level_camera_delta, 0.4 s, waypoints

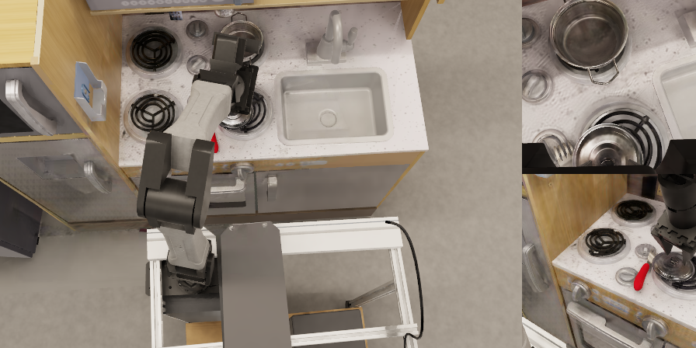R -60 1076 497, 11 88 47, 98 0 -22, 40. Camera 1128, 0 95 30, 100 0 0

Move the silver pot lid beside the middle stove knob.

R500507496500500500501
